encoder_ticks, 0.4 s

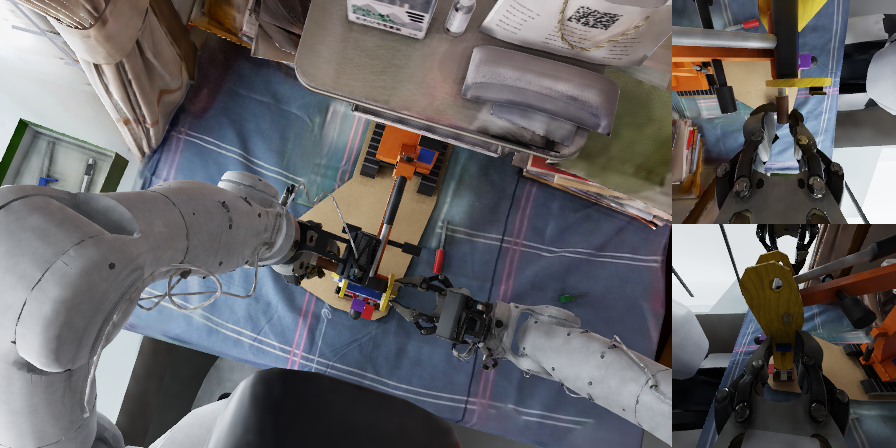R joints 8 -42 -62 -100 -39 -11 -54, 295 -69 201, 5 99 -9, 100 -5 2, 29. L joints -60 -93 73 -120 -10 -17 12, 305 58 239, -1 -40 -92, -100 6 -2, 16. Camera 218 8 1192, 16 4 -99, 27 -96 0
2143,1566,1346,910,1599,1919,1433,29,1371,994,2876,678,1929,1849,2188,16

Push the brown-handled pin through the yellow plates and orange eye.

2143,1566,1346,910,1599,1919,1431,28,1389,989,2868,726,1910,1773,2169,0
